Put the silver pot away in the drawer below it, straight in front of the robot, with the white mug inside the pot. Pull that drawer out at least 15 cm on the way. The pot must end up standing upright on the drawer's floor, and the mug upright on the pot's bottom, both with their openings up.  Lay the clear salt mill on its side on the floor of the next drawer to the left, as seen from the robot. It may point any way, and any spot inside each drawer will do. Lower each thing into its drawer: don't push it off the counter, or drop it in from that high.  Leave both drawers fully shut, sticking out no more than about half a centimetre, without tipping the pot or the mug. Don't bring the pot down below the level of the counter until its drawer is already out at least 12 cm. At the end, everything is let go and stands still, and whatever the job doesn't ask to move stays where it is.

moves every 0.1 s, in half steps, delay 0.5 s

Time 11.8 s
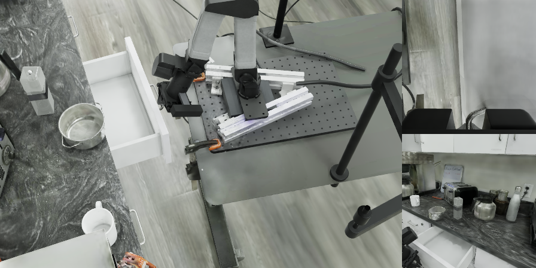C557 R476819489464593489413463468006

R519502506499508496494
R519502506499508496494
R517504505497508497494
R512502504497506499494
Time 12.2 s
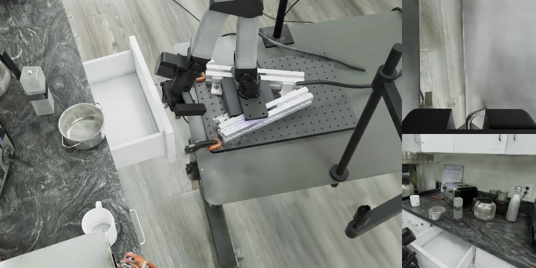C557 R478819490466594490412465468006

R510502503497506499494
R510502503499506498494
R505502502
R504502500
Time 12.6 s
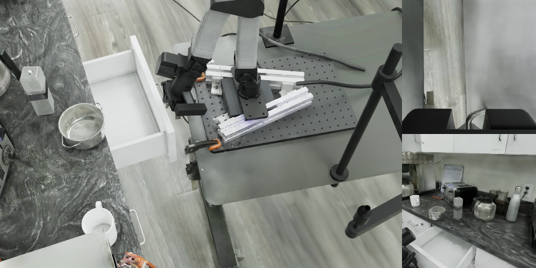C557 R479819491467594491412466468006

hold
hold
R502502499500500500516
R502502499500500500516
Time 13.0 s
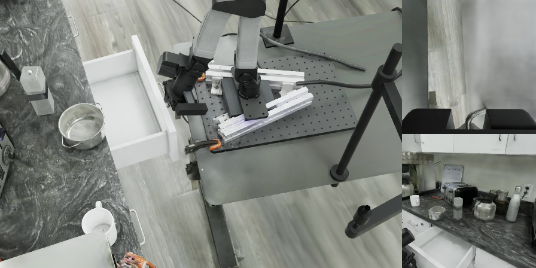C557 R480819491467594491411465471006

R502502499499500498514
R496500500
R491498499503494501500
R489498500503494503500
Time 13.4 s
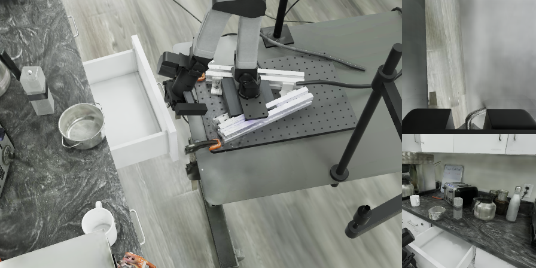C557 R480819491467594491411465472007

R491498499503494501500
R481466501502494506500
R471434502500496511500
R478398504492506514500
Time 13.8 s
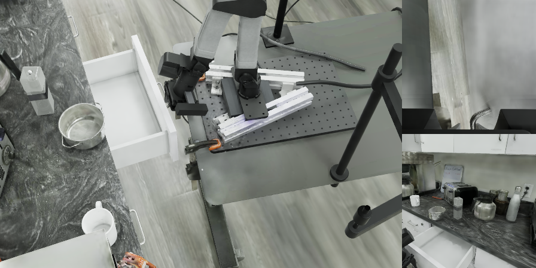C557 R481819491468594490409466474022

R487376505484518514500
R491360503476528515500
R489350500469534515500
R501356478467536514500
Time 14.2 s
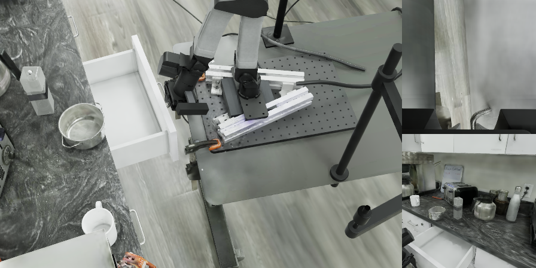C557 R482816491470595490409468472022

R512366457464534511500
R525394433463538509500
R527414418462542507500
R501440416465544502500
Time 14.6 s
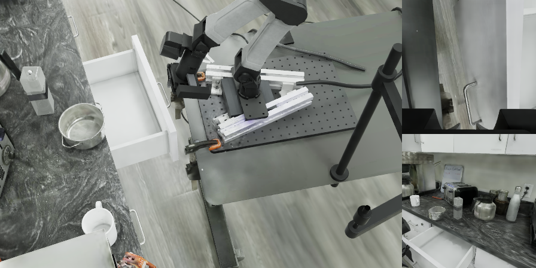C557 R485797493468594488407466485022

R470458430468544499500
R449468438471544498500
R457476454480536497500
R457476454480534497500
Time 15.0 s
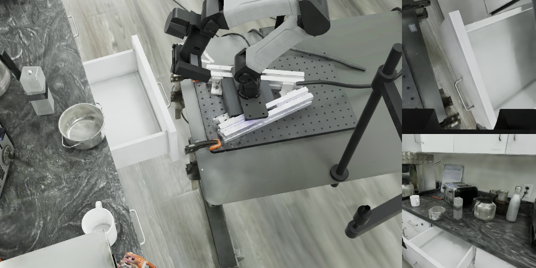C557 R489779484461590479408461504022

R447468447479532501500
R435464434477532502500
R454472451483526500500
R454474451483528500507
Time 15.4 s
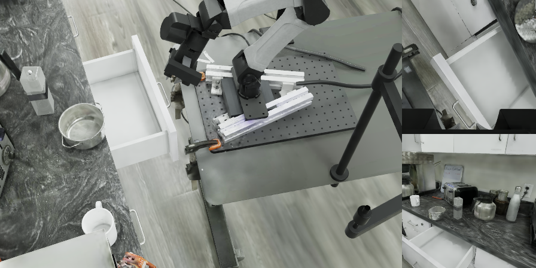C557 R484774472459587474410466526022

R448472445481528501507
R437466432477530502500
R451472448482524502500
R453472447482526502500
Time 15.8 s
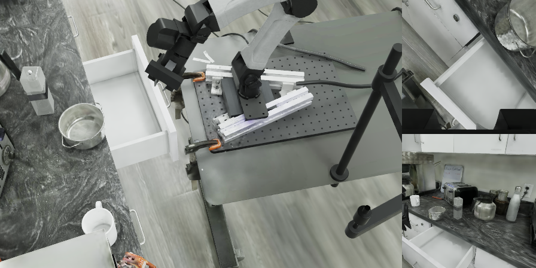C557 R476771463456585472414469540023

R449472442481528501500
R436468430477530502500
R451474448482524502500
R453474447481524501507
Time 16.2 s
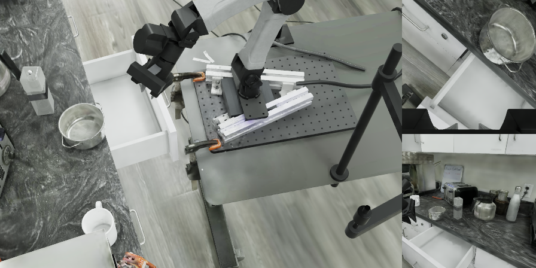C557 R469768455453583470418473551030

R448472440481526501507
R437468427477528500505
R454476444481522501500
R454478444481524501500
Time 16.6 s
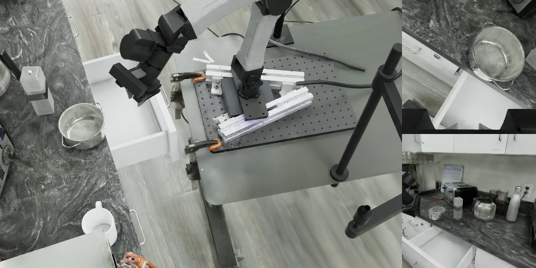C557 R460765446450581469426478563031

R449476438480526499500
R444476429480528497500
R441482437480530497508
R445490448482532496508
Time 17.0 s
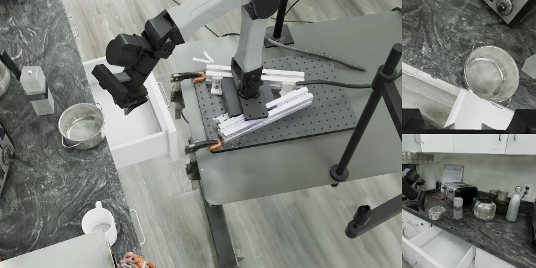C557 R453762439447579468432484572037

R448494457483530495500
R456496463486526497500
R470498471489518498500
R484508478493512498506
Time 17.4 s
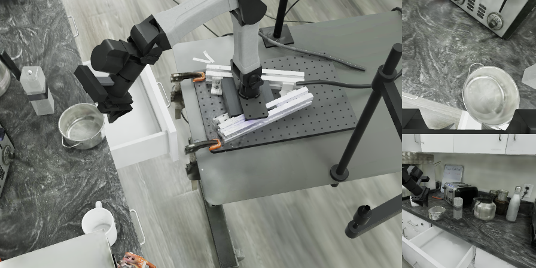C557 R444758430444576467441491580041

R489516483497506499506
R490520484
R492524484
R494526483
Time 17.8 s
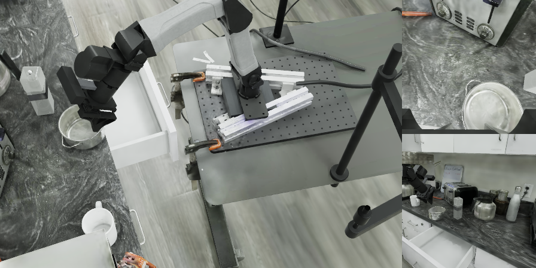C557 R437758425441575470452498588047

R497534486500502496500
R502544489502502493500
R502542489502502493500
R505536490502502493500
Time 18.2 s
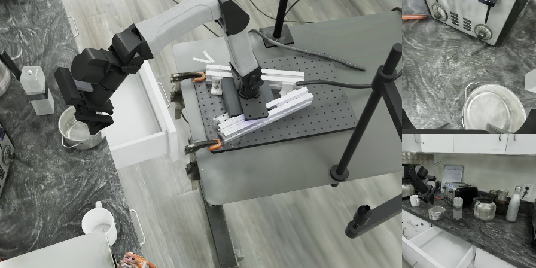C557 R435759424440574470454498589052

R505530490
R505528492
R505528490
R505528490
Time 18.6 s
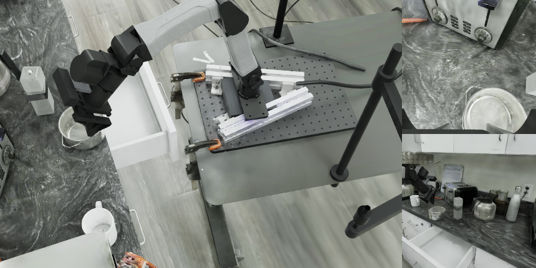C557 R434760424440574470454499589052

R504526492
R503516497
R500506500
hold
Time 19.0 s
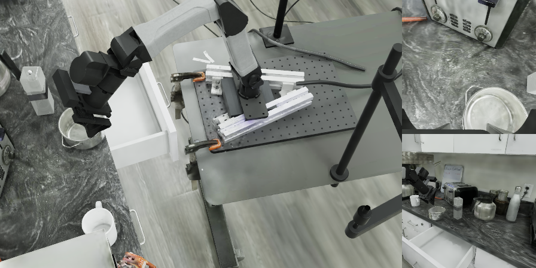C557 R434761423440575471455499589052

hold
hold
hold
R495518498
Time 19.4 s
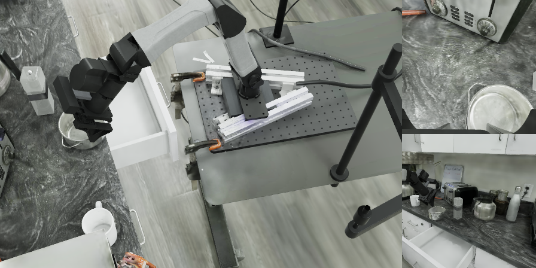C557 R435764423442576471455499589052

R488532496
R493534498
R494538500
R493532498
R490526497
R494524500
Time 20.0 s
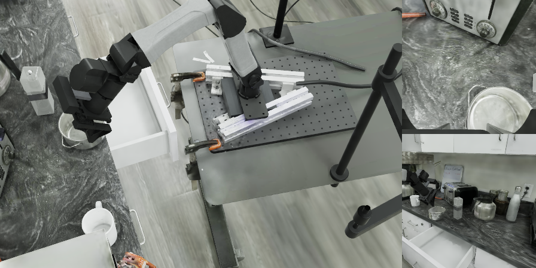C557 R434765422440574471455499589052

R496518500
R496516500501500497486
R493516498500500500486
R490516497
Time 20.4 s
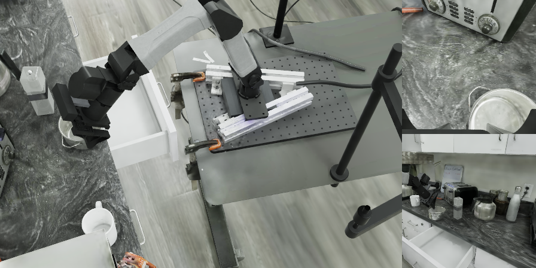C557 R432771421441575471455499589052

R490516497
R496514500
R496508501
R496502501
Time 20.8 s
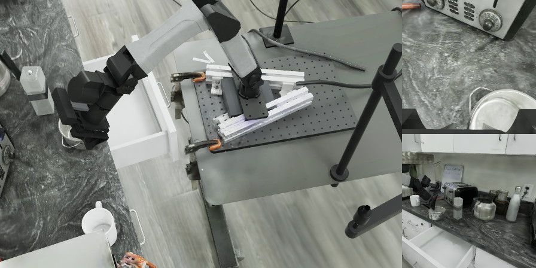C557 R432773421441575471455499589036

R498502501
hold
hold
hold
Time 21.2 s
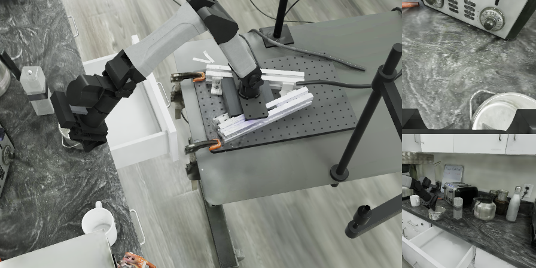C557 R431775420441575471455499589038

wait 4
R498498501500500500462
R498498501500500500462
R498498501500500500478
hold
hold
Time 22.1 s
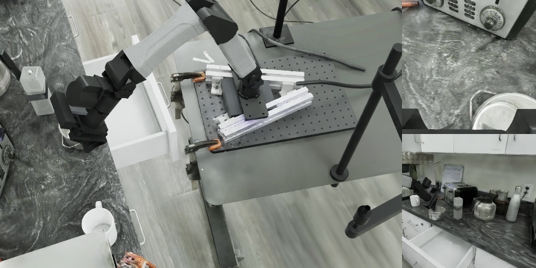C557 R431775420441576471455499589038

hold
R502454506498500505497
R504412511495500508497
R519416534496498506497
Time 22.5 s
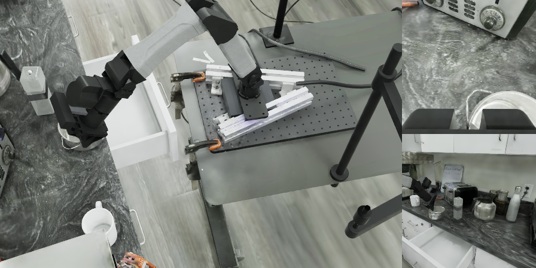C557 R431776420441576471455499589003

R526422552495498508497
R530430570495498508497
R528450560496498506497
R528462560496496508497
R534468564497492510497
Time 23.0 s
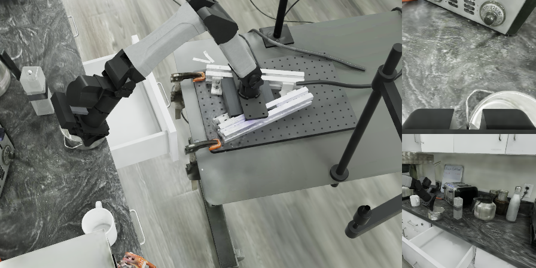C557 R433775422444579473455499589003

R532462565495492510497
R527454569494494513497
R530454570495492515497
R536462568496492512497
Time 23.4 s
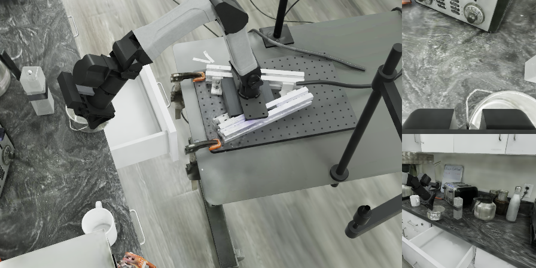C557 R438770433443578473457499590003

R539470567497490510497
R541474566496490508497
R544478567498490505497
R534476545498490505497
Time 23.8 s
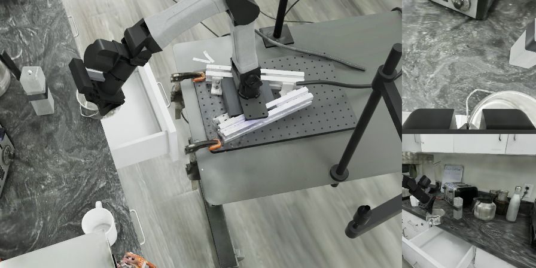C557 R443769446442577473457499590003

R524496530499490509497
R517510517498490511497
R518520519498492511497
R512506515497494510497
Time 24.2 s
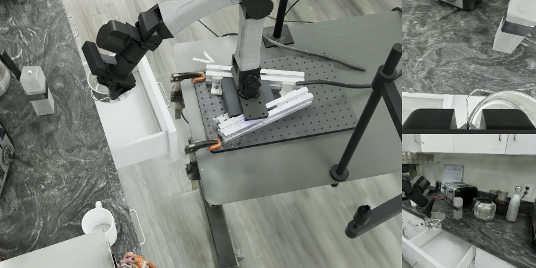C557 R449769458443577473457500590003

R507498508497494510497
R500492500497494510497
R500494500499494509497
R500498500498496507497
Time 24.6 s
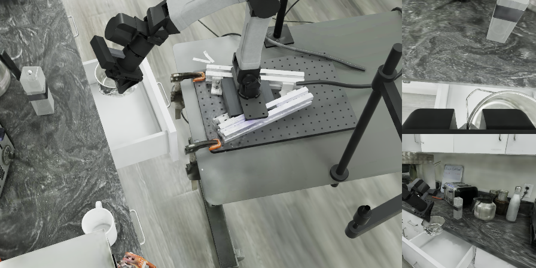C557 R451774461443577471455500589003

R500500500498496507497
R502504499498496505497
R503506501
R503506501
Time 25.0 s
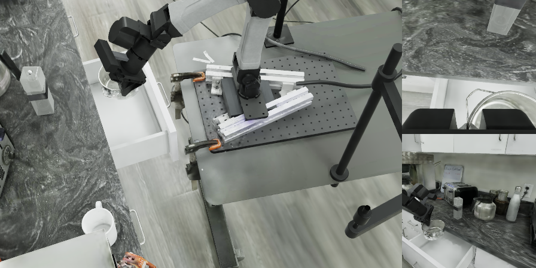C557 R452777462443577471454500589003

hold
hold
R501496502
R501496502
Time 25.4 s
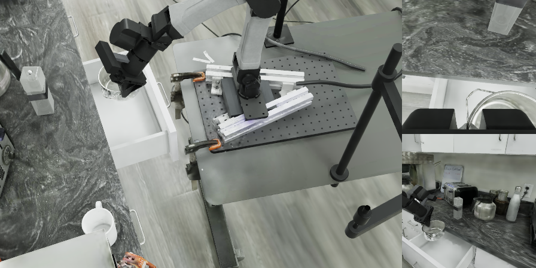C557 R452778462442576470453499588003

R500496500
R500494500
R499492498
R500492500
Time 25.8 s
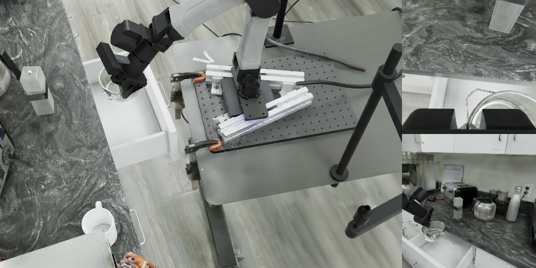C557 R452779462442576470453499588003

R500492500
R498492501
R498492501
R498492501
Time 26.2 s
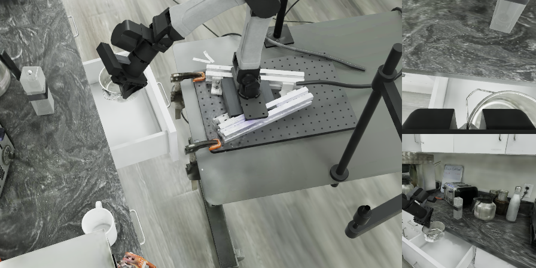C557 R452779462442576469452500588003

R500494500
hold
hold
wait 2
R505530502500502496497
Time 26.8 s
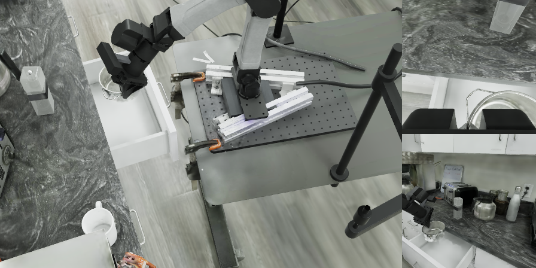C557 R452779462442575469452499588003

R511560502502502493497
R517566505503502490497
R517584505502502489497
R510596503503502490497
R512602504502502489497
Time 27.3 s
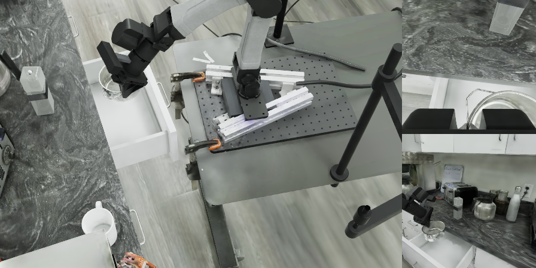C557 R452779462441574469452499588003

R519610506501502487497
R517608505502502489497
R514602503502502489497
R517578505502500489497
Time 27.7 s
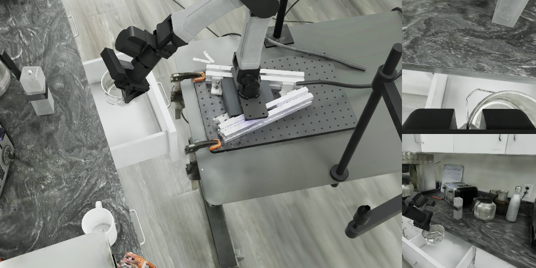C557 R452790462440573468452499588003

R516568503503500490497
R510560503502500493497
R510562503502500493497
R516560503503500490497
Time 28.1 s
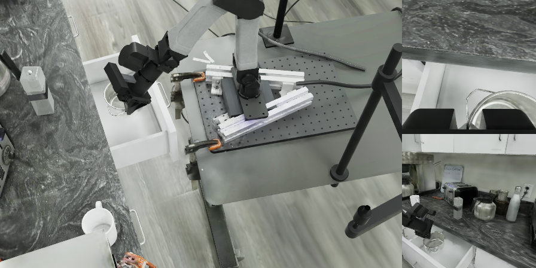C557 R453804463441575469452499588003

R517552505503500490497
R514544503501500491497
R511536502502500493497
R507532502502500493497
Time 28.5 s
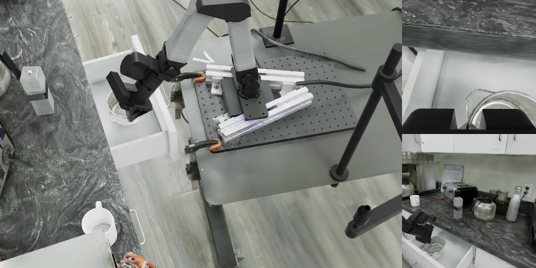C557 R453810463441574469452499588003

R500530500500500496497
R496530500
R493530498501500497497
R496524500
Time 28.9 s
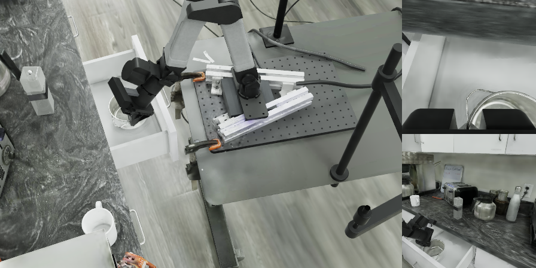C557 R454815463442575469452499588003

R496518500
R497514499
R497514499
R497514499
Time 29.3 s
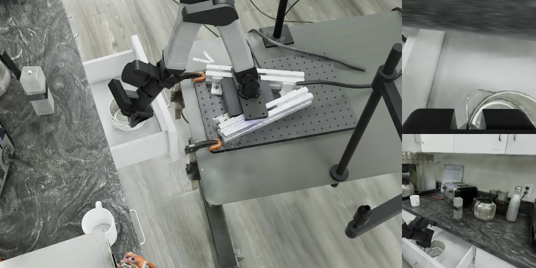C557 R453817463441575469452499588003

R497514499
R496510500
R491502499
R489496498
R491498499
